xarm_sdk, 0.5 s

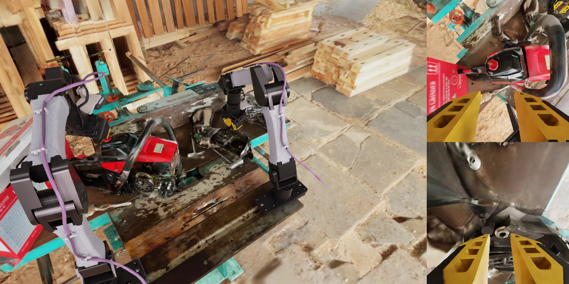R 394 -362 52, 4 -5 -100, -96 -28 -3, 27. L 320 193 293, 37 -34 -86, -67 -75 1, 47. Camera -432 224 837, 65 -38 -66, -51 -86 0
right.set_servo_cartesian([393.6, -362.2, 52.0, -178.4, -3.3, -73.8])
right.set_gripper_position(249)
left.set_servo_cartesian([320.3, 192.6, 293.0, 179.4, -30.6, -41.4])
left.set_gripper_position(432)

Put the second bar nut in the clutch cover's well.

right.set_servo_cartesian([388.4, -362.3, 34.3, -180.7, -2.3, -73.4])
right.set_gripper_position(252)
left.set_servo_cartesian([319.3, 192.8, 294.9, 179.5, -30.9, -41.5])
left.set_gripper_position(425)
